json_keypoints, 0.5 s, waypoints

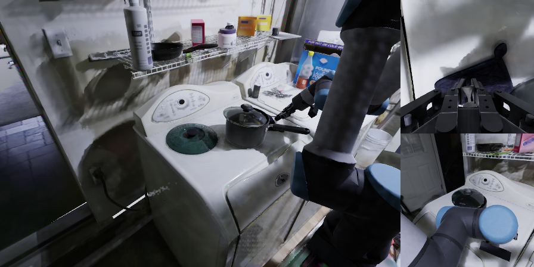R 482 -326 49, 55 21 -81, -35 94 0, 12. Camera 27 532 567, 64 -50 -58, -61 -79 1
{"arm": {"points": [416.7, -350.5, 146.3, 487.9, -340.8, 48.9, 476.8, -310.8, 49.0]}}

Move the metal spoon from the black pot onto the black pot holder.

{"arm": {"points": [416.5, -351.3, 130.7, 491.2, -350.8, 33.3, 473.2, -302.1, 33.5]}}
